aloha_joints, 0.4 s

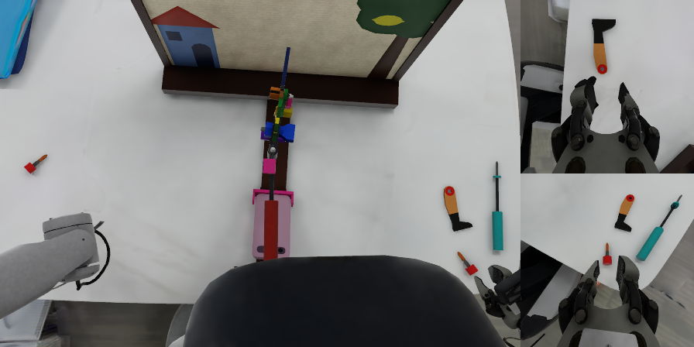R joints -88 0 6 -89 -31 0 -51, 156 -441 51, 66 41 -63, 53 -85 0, 31. L joints 58 -16 -14 -115 -121 17 71, 190 432 61, -5 39 -92, 96 26 5, 37. Camera 193 31 1072, 17 0 -99, 1 -100 0
[1.007, -0.272, -0.244, -2.001, -2.114, 0.297, 1.246, 0.31, -1.528, 0.004, 0.111, -1.557, -0.546, 0.001, -0.891, 0.26]

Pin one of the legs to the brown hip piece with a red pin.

[1.005, -0.312, -0.245, -1.932, -2.171, 0.283, 1.315, 0.31, -1.528, 0.004, 0.110, -1.557, -0.546, 0.001, -0.890, 0.27]
